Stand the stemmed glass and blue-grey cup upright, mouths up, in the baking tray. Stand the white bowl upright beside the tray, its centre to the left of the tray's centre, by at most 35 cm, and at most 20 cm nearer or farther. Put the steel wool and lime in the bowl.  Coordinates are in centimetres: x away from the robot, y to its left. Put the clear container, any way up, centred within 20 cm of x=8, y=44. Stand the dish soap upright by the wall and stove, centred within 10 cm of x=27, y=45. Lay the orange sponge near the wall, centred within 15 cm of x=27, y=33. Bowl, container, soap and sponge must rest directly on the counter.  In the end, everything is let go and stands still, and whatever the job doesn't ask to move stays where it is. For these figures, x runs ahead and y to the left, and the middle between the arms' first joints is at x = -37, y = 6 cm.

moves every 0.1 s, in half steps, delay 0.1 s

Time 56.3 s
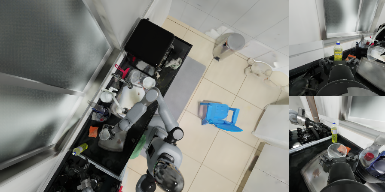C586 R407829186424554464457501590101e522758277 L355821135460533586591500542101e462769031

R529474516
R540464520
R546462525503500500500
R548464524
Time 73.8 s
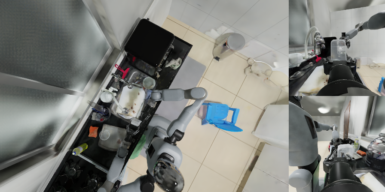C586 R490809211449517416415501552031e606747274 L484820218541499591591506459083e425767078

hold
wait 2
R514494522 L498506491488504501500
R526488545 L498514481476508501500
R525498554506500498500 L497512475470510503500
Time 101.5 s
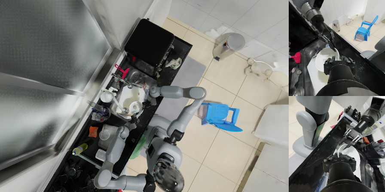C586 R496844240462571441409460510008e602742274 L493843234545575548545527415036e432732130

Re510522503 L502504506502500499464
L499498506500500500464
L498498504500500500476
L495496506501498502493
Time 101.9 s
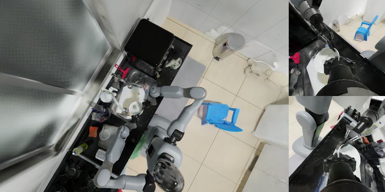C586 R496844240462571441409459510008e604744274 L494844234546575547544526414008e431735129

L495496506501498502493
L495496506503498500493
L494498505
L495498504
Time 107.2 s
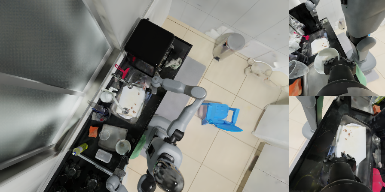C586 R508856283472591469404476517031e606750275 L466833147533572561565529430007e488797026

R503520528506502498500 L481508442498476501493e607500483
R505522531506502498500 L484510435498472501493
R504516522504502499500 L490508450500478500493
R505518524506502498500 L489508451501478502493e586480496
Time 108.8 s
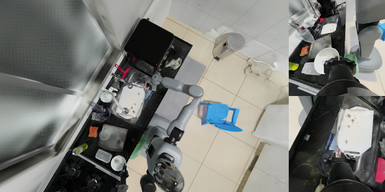C586 R510869300474595481404477518026e605760277 L456845113502574567588531464007e536783024

R500504507502500499500 L502516499e495466494
R500504507 L503518498
R502504506 L502516499
R503504508502502499500 L503512500
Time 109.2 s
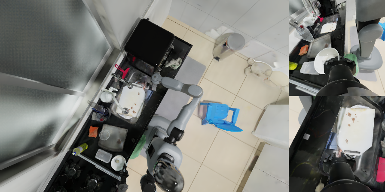C586 R511870301474595482404477517026e603758277 L455848113502574567588531464007e535780023

R500502507 L503510500
R499502506 L501506502
Le499490498
L501502502502498499524e502490499
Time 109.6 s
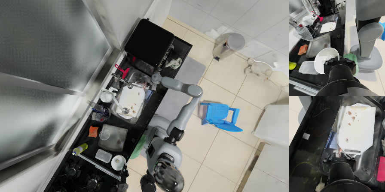C586 R511871302475595483404478518026e603758278 L455849113502574567588531464007e535780023

L503502500502498499524
L503502500500500500519
L504502499499500498506
hold
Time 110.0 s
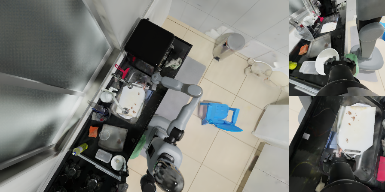C586 R511871302475595483404478518026e602758278 L455849113501573568588531465030e535779022

hold
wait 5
R499508498 L499496496
R499518498 L500490493
R499534496 L498482484
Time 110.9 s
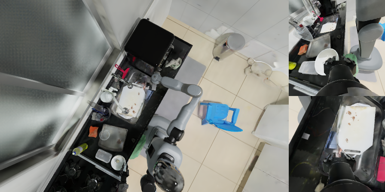C586 R510872302474595483404477518026e601757278 L456849113502574568588530465030e535778023

R499546496502498499500 L498474477
R501550492499498498500 L497470475498502501500
R502550489496498498500 L497468480498504501500
R501538484492496499500 L500472490498508501500e484474492
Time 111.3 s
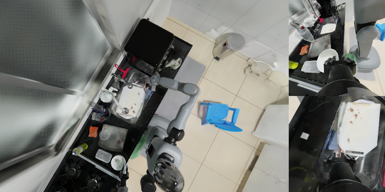C586 R509880301474595482404477517026e595754281 L456843109503574568588530463030e536777023

R503526480490496500500 L502478499497512500500e472472489
R500514483490498500500 L507486512496518498505
R500506480490498500500 L508490524494522499505
R498502487494498502500 L510492530494522499506
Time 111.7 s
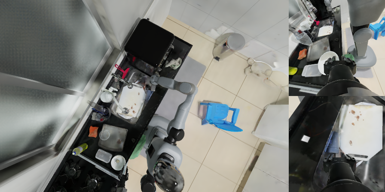C586 R509885297474593475404478517026e589753283 L458839111511575565584528453033e529773021

R499502488496498501500 L512494533494524499500
R498500494497500500473 L512494533495524496505
R500500500500500500473 L512492533495524496500
R503500500500500500484 L511494532494524499505
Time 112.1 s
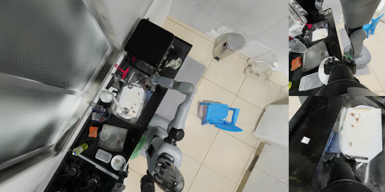C586 R508885295474592472404478517011e588753283 L461838118524577559575525438039e514772018

R502500499500500500494 L509494533494522499500
R502500499500500500494 L509494533494522499500
R502500499500500500494 L509496533494522499500
L508500534494520502505
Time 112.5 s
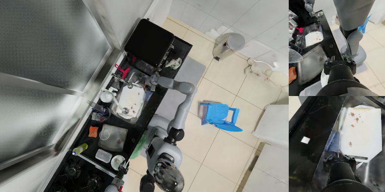C586 R508885295474592472404478517006e588753283 L463837125534579551564521426043e497771019

L505502534495520504505
L505506534494520505505
L505510534494518505500
L508510534494516505500
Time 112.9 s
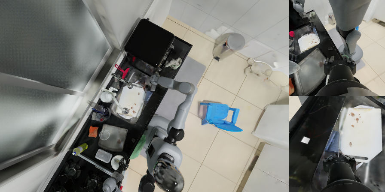C586 R508885295474592472404478517006e588753283 L465838132539582542552518416048e481770022

L508512531494516505500
R498494504 L509512533494518505500
R499488508 L507512532492518506500
R489468516 L507512532492516506506
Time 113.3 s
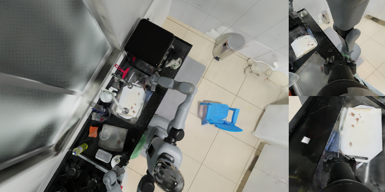C586 R509884295474593472404478517006e588753283 L467840139541585532540515410049e466769029

R481452522 L505512534494516505506
R473436517 L504512529495514504506
R472430509e521498492 L501510524496512505500
R472432503e522500493 L501508522495510504500
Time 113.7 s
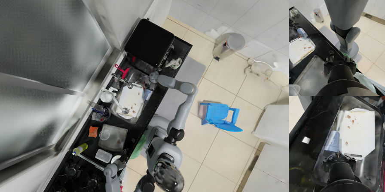C586 R506874298475593472404479517006e590751282 L469842145541588524529512405055e452767039

R475432493 L501508522495510504500e457478542
R482428489 L501510522495510504500e458474544
R484428485 L500508520495510504500
R481434474501496504494 L500508527494514505500
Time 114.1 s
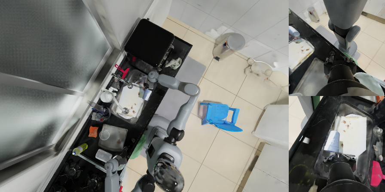C586 R503861297475593472404479517006e596752280 L470844149541590517521509403056e443764048

R478438464502492506494 L502510533495516506500
R475456446505488506494 L503512538493518508507
R471470437509484508494 L504514539492518506507
R474476432506482508494 L503514540492518506505e456464592
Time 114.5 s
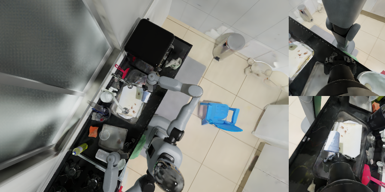C586 R499850289473593474404475510006e601753278 L472847156539592507508505400060e433761062

R480482450502488506494 L499510528494512505500e472462570
R483486460504490505494 L494506519496508505500
R482486466506490505494e504510499 L496506515498506504500
R482484466504492505494e504510499 L498504514498506501500
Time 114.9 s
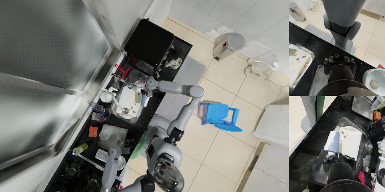C586 R495847279472593475404471501006e602755277 L473849161536593500498501400062e427756075

R489492478 L497502510e497474522
R492494483502496503494 L498502507e499470516
R492494483502496503494 L494500505500502503500
R491492482502496503494 L495500504
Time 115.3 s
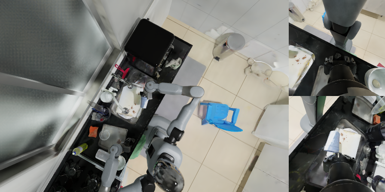C586 R493846274471593475405470497006e603756277 L473849163536593498496500400062e426752080

R490492487501496502494 L495500504
R490490487500496503494 L495500504
R492492486501496502494 L496500505e501478512
R494494485502496503494 L498502504e502474516
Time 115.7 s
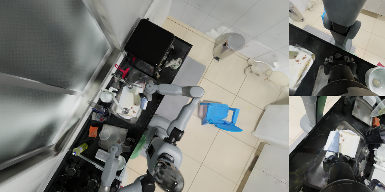C586 R492844272471592475405469495006e603755277 L473849163536593498496500400062e426751081

R494494492
R496496495e497494500
hold
hold
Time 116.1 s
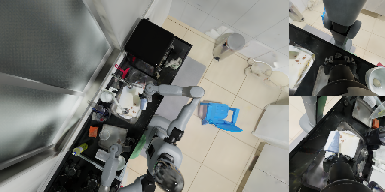C586 R491844270470592476406467493006e603755277 L473849163536593498495500400062e426748082

hold
hold
L501504502
L503510500
L506514498
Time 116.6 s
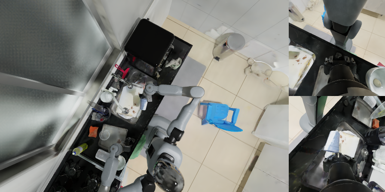C586 R491844270470592476406467493006e603755277 L473850164536593498495500400062e426748083

L508516497e498494514
L508516497e498494514
L506514498
L506514498
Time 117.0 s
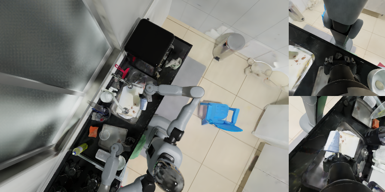C586 R491844270470592476406467493006e603755277 L474853164536593499496500400062e426748084

L508516497
L508516497
L509516496
L508516497
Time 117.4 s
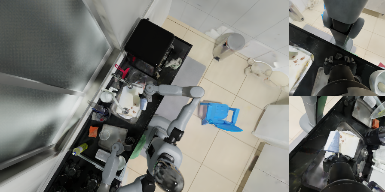C586 R491844270470592476406467493005e603755277 L475855164536593499496500400062e425749085

L508514497
L506514495
L505516496
L505516496
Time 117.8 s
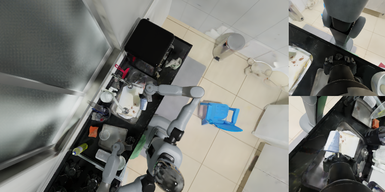C586 R491844270470592476406467493005e603755277 L476858164536593499496500400062e425750086

L505516496
L503516498
L502514499
L500510500
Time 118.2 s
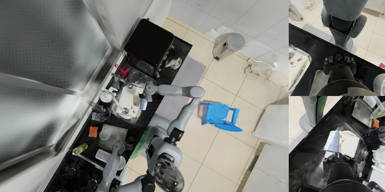C586 R491844270470592476406467493005e603755277 L477861164536593498495500400062e424751087

L499508498
L500510497
L502510499
L502510499
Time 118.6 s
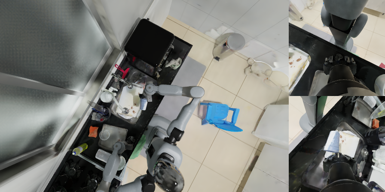C586 R491844270470592476406467493005e603755277 L477862164536593498495500400062e424752088

L499510498
L499510498
L499508498
L500500500
